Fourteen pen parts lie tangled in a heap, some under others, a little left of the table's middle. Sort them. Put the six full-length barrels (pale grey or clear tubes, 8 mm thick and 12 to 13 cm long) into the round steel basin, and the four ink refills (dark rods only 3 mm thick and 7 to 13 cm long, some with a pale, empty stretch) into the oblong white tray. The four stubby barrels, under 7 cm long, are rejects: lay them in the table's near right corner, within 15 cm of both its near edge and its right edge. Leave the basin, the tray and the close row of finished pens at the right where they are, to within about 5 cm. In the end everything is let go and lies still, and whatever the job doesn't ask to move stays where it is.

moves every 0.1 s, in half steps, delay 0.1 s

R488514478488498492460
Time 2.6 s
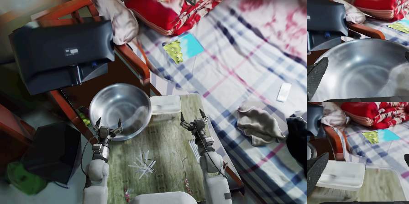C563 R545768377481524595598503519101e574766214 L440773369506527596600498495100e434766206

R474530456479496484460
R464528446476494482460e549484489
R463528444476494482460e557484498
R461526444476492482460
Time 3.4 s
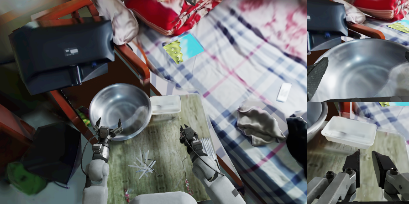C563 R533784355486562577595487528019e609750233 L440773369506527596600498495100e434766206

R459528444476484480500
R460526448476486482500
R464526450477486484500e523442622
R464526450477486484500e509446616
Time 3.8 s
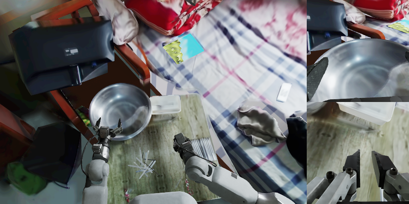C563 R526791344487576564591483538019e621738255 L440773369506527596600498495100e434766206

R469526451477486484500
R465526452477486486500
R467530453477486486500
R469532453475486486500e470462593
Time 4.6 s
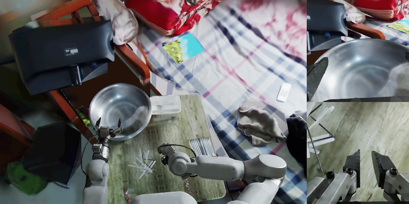C563 R512805321494596528578487561019e612724290 L440773369506527596600498495100e434766206

R474532456476486490500e449454577
R488518480487492494500
R488518482489492494500
R484522470484492493500e463474541
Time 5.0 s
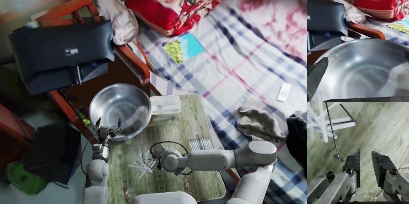C563 R507811312497599512572493569019e603717302 L440773369506527596600498495100e434766206

R482522469483492495500e460466546
R495512493493496497500
R497510494495496497500
R491510485493496497500e475472527
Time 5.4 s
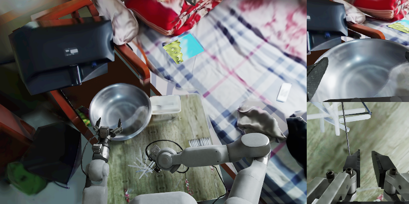C563 R505814307499600505570497572019e598713308 L440773369506527596600498495100e434766206

R491510483496498499500e471462532
R497508494498498498500
R498510490
R496508491498498498500e474470523
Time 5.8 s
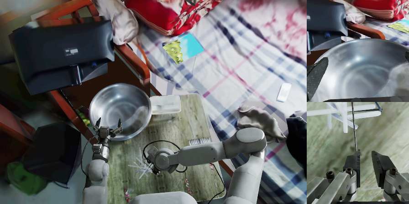C563 R503815305499600502569499573019e593708312 L440773369506527596600498495100e434766206

R494508489496498499500e469460528
R497506496
R502506500
R502504498e489488508
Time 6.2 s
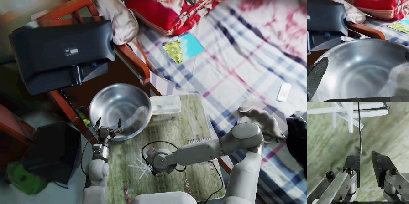C563 R502816304500600501568499573019e590705315 L440773369506527596600498495100e434766206

Re491488508
hold
hold
hold
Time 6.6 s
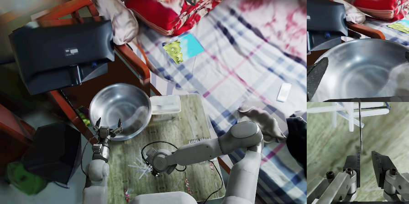C563 R502817303500600501568499573019e589704316 L440773369506527596600498495100e434766206

R498506500500498498500
R496510501
R496510501e475470517
R498512498e469462522
R499510506502498500500
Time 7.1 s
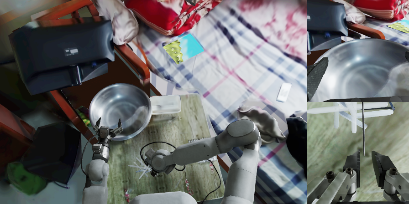C563 R501819303500600501567499574019e585701318 L440773369506527596600498495100e434766206

R501510504
R498510502500498500500e474476513
R496514499e464470517
R501510506
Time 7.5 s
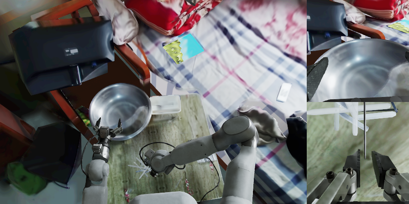C563 R500821303500600501567500575019e581698320 L440773369506527596600498495100e434766206

R501512504500498498500
R496512503e477488508
R498510500e475482509
R501510504
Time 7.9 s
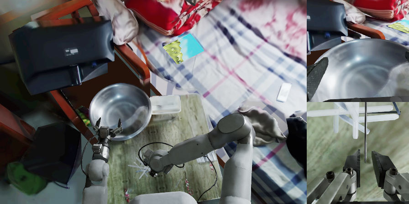C563 R500823303500600500566500575019e577696321 L440773369506527596600498495100e434766206

R498514502502498500500
R498512500
R499512496e485494505
R498514500e483492505
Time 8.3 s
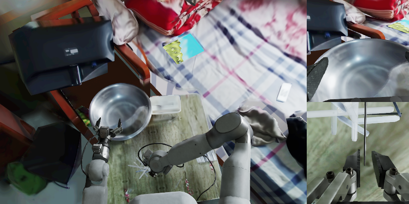C563 R499825303500600501565499576019e575695322 L440773369506527596600498495100e434766206

R501510504
R501512504
R500514500
R500512498
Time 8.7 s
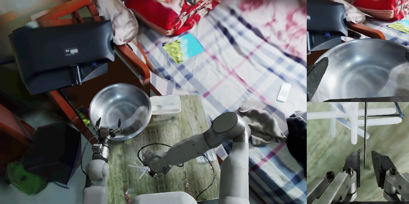C563 R499827304500600501565499576019e573695322 L440773369506527596600498495100e434766206

R500512498
R500514500
R502512498
R500512498
